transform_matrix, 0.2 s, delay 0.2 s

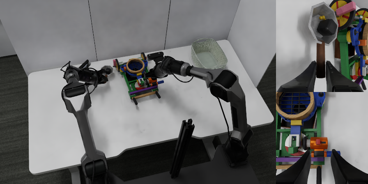R 419 -46 136, 49 6 -87, 12 -99 0, 32. L 500 207 60, 23 -67 -70, -2 -72 69, 14. Camera -433 230 1231, 57 -12 -81, -21 -98 0
right matrix: 0.861 0.116 0.494 0.419 0.098 -0.993 0.061 -0.046 0.498 -0.004 -0.867 0.136; gripper: 0.032
left matrix: 0.972 -0.017 0.234 0.500 0.150 -0.724 -0.674 0.207 0.181 0.690 -0.701 0.060; gripper: 0.014

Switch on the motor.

right matrix: 0.861 0.115 0.495 0.419 0.097 -0.993 0.062 -0.046 0.499 -0.005 -0.867 0.136; gripper: 0.033
left matrix: 0.972 -0.024 0.234 0.500 0.144 -0.726 -0.672 0.208 0.186 0.687 -0.702 0.063; gripper: 0.000
